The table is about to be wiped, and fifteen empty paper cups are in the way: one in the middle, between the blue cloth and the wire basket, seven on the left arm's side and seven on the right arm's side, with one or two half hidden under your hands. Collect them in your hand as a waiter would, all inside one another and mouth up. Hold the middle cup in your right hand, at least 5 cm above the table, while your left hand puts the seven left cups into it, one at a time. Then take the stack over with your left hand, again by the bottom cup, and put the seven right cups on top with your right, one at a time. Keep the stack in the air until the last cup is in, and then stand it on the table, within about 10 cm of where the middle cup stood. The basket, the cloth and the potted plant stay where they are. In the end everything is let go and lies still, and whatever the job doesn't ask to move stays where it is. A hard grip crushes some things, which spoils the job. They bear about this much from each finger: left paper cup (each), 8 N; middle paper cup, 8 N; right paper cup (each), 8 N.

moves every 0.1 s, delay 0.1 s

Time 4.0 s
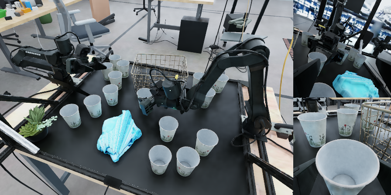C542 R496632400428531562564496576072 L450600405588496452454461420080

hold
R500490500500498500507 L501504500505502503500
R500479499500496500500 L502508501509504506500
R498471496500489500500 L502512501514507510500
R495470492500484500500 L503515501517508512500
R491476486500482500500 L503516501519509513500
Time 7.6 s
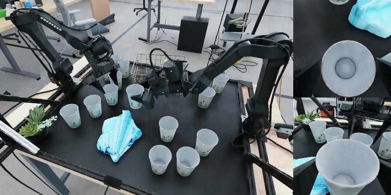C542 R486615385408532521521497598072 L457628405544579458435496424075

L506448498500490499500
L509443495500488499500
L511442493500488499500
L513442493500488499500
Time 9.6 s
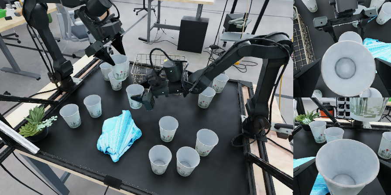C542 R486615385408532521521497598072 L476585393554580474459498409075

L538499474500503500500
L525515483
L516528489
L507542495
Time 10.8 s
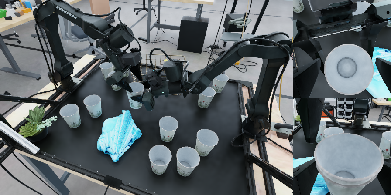C542 R486615385408532521521497598072 L490608384553580472456497410080

hold
L492491502
L484482505
L473485505500506500500
L467495503500512500500
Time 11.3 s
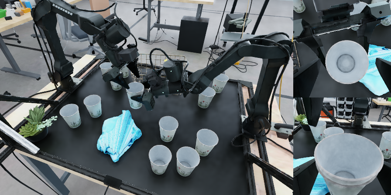C542 R486615385408532521521497598072 L485604385553580471456497410080

L454509502500518500500
L444517503500521500500
L441526505500522500500
L441530505500521500500
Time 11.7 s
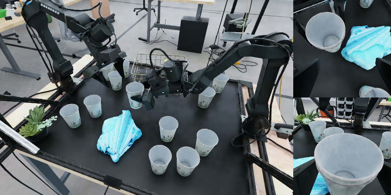C542 R486615385408532521521497598072 L466607386544580459435497424080

L443532505500521500500
L444531505500521500500
L455526505500517501500
L465520504500514500500
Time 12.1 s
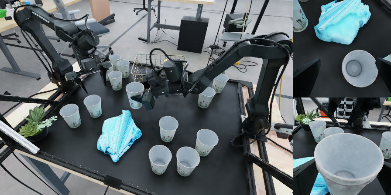C542 R486615385408532521521497598072 L444618389531579447416496446080

L483510502500507500500
L495504501
L500499500
hold
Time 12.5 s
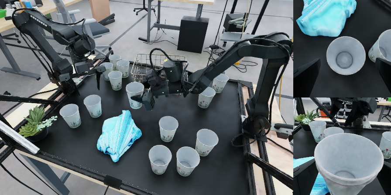C542 R486615385408532521521497598072 L437622389525579445411496454080

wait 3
L503509496
L506517492
L507522488
L508522486
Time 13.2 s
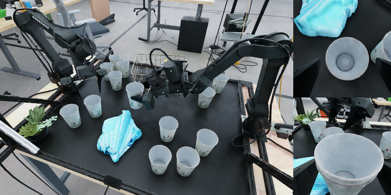C542 R486615385408532521521497598072 L438626387525579445411496454080

L505514491500500500493
L502506497500500500493
L500501500500500500495
hold
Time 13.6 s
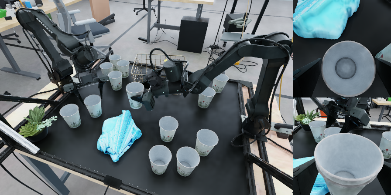C542 R486615385408532521521497598072 L440630384526579445412496453075

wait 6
L500486500500499500500
L500473500500498500500
L507454499500491500500
L513443499500484500500
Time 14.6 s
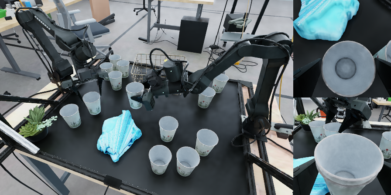C542 R486615385408532521521497598072 L440624384527580446413496451075

L523438500500480499500
L529439500499480499500
L532442500499481500500
L532444500500482500500
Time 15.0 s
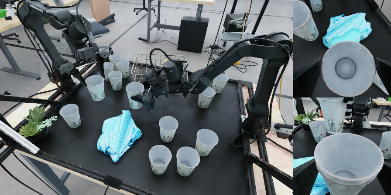C542 R486615385408532521521497598072 L450600384540580455428497430075

L526455500500485500500
L521465500500488500500
L510482500500494500500
L504493500
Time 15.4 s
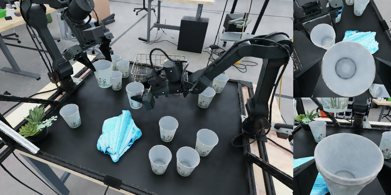C542 R486615385408532521521497598072 L460584384548580464443497418075

hold
hold
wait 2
L512497499500499500500
L525495499500497500500
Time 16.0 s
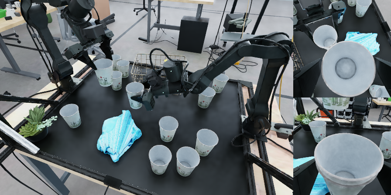C542 R486615385408532521521497598072 L461584384548580465444498417075

L542492499500494500500
L552491498500492500500
L551495498500492499500
L545499499500493499500
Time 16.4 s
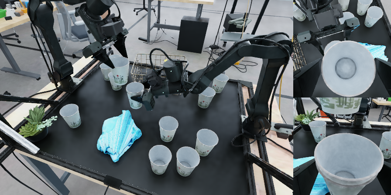C542 R486615385408532521521497598072 L478581383551580469451498413075

L530515499500496500500
L519528500
L508541499
L503548500
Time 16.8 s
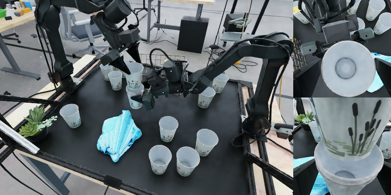C542 R486615385408532521521497598072 L489589383553580472456498410075

L500541500
L500531500
L500516500499500500506
L499507500500500500506
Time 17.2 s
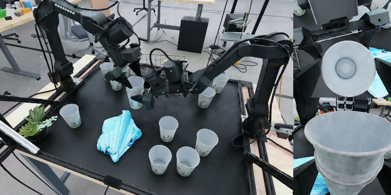C542 R486615385408532521521497598072 L489604383552580472455497410075

hold
hold
hold
hold
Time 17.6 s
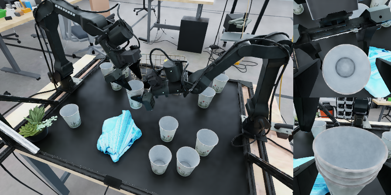C542 R486615385408532521521497598072 L489605383552580471455497411080

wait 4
L494491505
L487482509
L483485519499498500500
L483494527499496500500
L478507540500495500500
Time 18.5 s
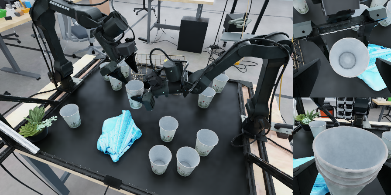C542 R486615385408532521521497598072 L484600389553580472457497410080

L473514548500495500500
L469522551500495500500
L468526551500494500500
L468529550500494501500
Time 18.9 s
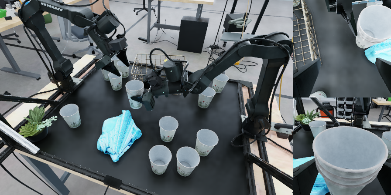C542 R486615385408532521521497598072 L474605408556580476464497407080

L468528550500494500500
L469528549500495500500
L469528548500495500500
L475522538500496500500
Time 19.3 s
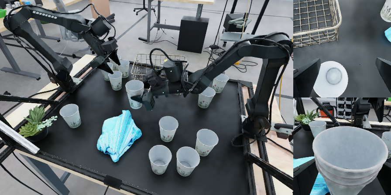C542 R486615385408532521521497598072 L461616428557580480472496404080

L481518529500496500500
L490509514
L497503504
hold
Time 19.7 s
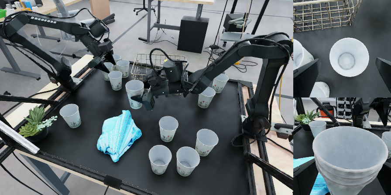C542 R486615385408532521521497598072 L455622438558579483476496403080

hold
hold
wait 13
L502509498
L504518496
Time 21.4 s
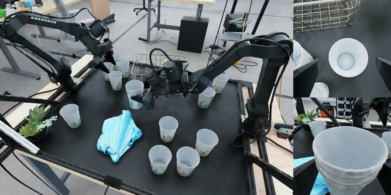C542 R486615385408532521521497598072 L455622438559579482476496403080

L510523495
L515523495
L511514497500501500493
L504506499500500500493
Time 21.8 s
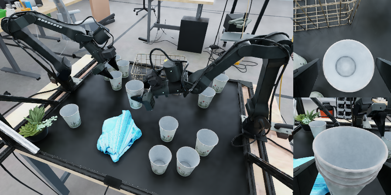C542 R486615385408532521521497598072 L459630436558579483476496403079

L500502500500500500495
L499501499
hold
hold
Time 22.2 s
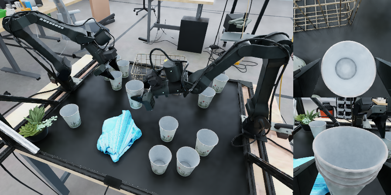C542 R486615385408532521521497598072 L460631436559579483476497403075

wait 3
L500488500
L500475500
L504457495
L507447490
L513444479
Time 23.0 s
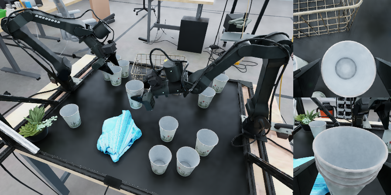C542 R486615385408532521521497598072 L460619434558579482475496403075

L517447471500501500500
L520451466
L521451466
L520453466
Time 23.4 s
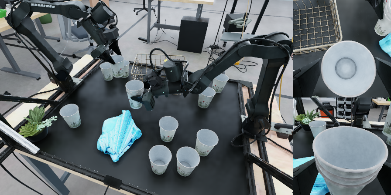C542 R486615385408532521521497598072 L467599423557580482474497404075

L519454467
L516463474
L512471480
L506485490
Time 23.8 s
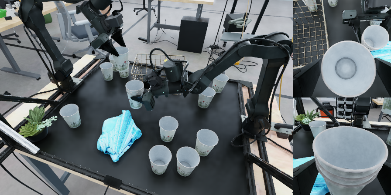C542 R486615385408532521521497598072 L474583411557580482474497403075

L502495496
hold
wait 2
L507498489500503500500
L513496479500505500500
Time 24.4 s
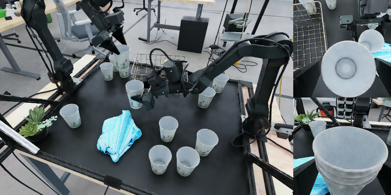C542 R486615385408532521521497598072 L476581408557580482474497404075

L522494464500508500500
L527493455500510500500
L526497456500511499500
L523501462500510499500
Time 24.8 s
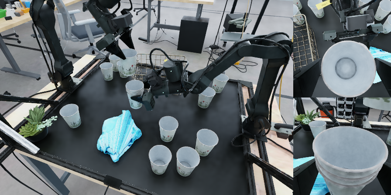C542 R486615385408532521521497598072 L484579394555580476463497407075

L516517475500506500500
L509529484
L504542493
L501546498
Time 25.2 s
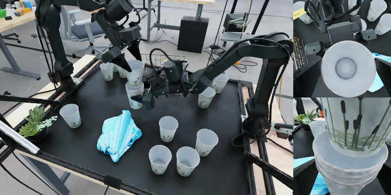C542 R486615385408532521521497598072 L490588384553580472456498410075

L500540500
L500531500
L500516500500500500506
L500508500500500500506
